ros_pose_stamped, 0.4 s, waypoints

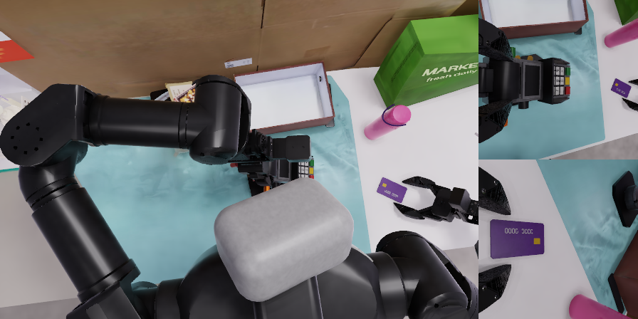R 149 -470 0, 39 60 -70, 84 -54 0, 70. L 252 -50 255, -7 -35 -94, -99 16 1, 54. Camera 139 44 1116, 16 -2 -99, -12 -99 0
right_pose: {position: {x: 0.1486, y: -0.4701, z: 0.0002}, orientation: {x: -0.809, y: -0.443, z: -0.340, w: 0.184}}
right_gripper: {position: 0.0704}
left_pose: {position: {x: 0.2522, y: -0.0495, z: 0.2546}, orientation: {x: 0.639, y: -0.748, z: 0.112, w: 0.140}}
left_gripper: {position: 0.0537}

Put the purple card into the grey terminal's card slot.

right_pose: {position: {x: 0.1486, y: -0.4700, z: 0.0010}, orientation: {x: -0.810, y: -0.442, z: -0.338, w: 0.184}}
right_gripper: {position: 0.0700}
left_pose: {position: {x: 0.2523, y: -0.0493, z: 0.2546}, orientation: {x: 0.639, y: -0.748, z: 0.112, w: 0.139}}
left_gripper: {position: 0.0133}
